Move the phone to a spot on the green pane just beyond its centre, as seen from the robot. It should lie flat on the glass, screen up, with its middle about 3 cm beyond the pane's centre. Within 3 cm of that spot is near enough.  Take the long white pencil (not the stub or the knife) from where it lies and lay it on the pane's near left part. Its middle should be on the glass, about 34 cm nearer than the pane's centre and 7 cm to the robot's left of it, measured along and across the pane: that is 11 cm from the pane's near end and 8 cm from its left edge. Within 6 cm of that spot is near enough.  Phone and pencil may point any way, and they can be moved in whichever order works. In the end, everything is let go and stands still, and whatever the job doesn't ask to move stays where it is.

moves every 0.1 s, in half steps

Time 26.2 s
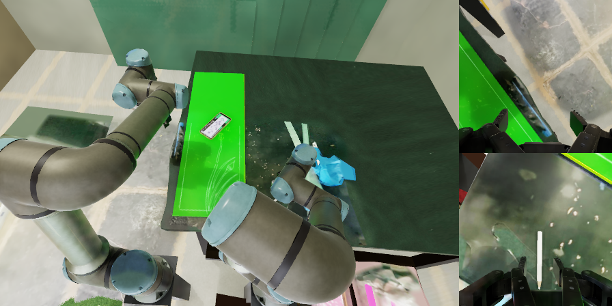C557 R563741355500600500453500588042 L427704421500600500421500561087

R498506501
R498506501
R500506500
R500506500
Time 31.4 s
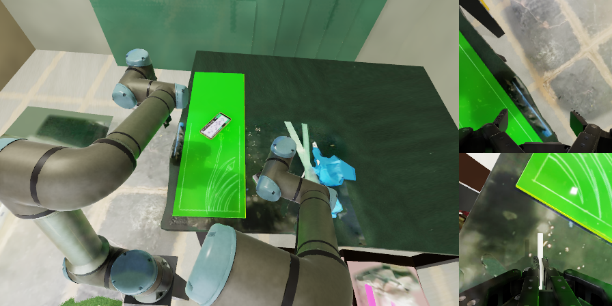C557 R542732355500600500453500588006 L427704421500600500421500561087

R360498506
R355500508
R351498509
R351500509
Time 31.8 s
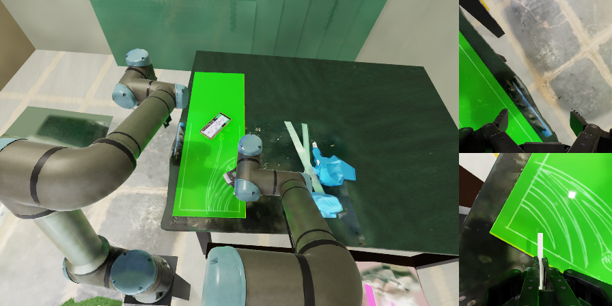C557 R516732357501600500453500588006 L427704421500600500421500561087

R351498509
R349500509
R350500507
R350500507
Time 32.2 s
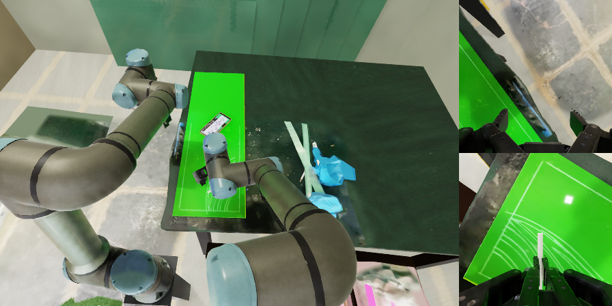C557 R489732358501600500453500588006 L427704421500600500421500561087

R365510507
R377520506
R414540503
R438552503
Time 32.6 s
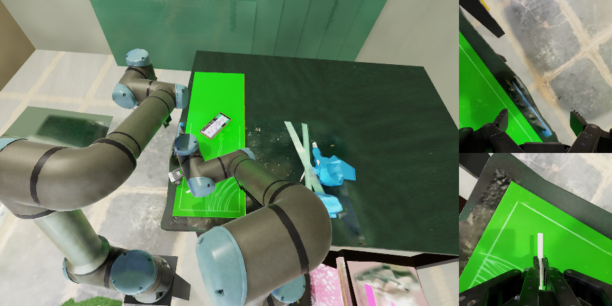C557 R469737359501600500453500588006 L427704421500600500421500561087

R473554501
R485544500
R498528501
R499518498
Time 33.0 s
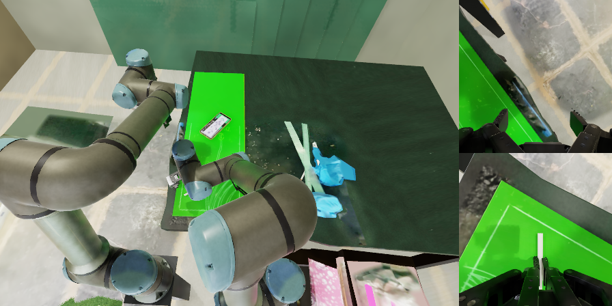C557 R466744359501600500453500588006 L427704421500600500421500561087

R499508498
R499504498
hold
hold
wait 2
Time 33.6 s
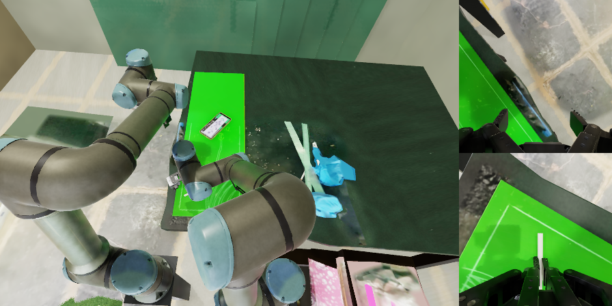C557 R466745359500600500453500588006 L427704421500600500421500561087

R500500500500500500524
R500500500500500500524
R500500500500500500524
R500500500500500500514
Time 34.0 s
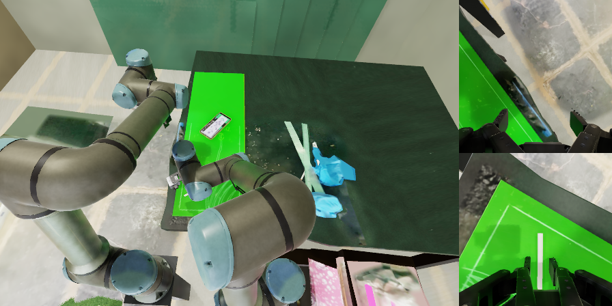C557 R466745359500600500453500588030 L427704421500600500421500561087

hold
hold
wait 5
R500484500
R500466500
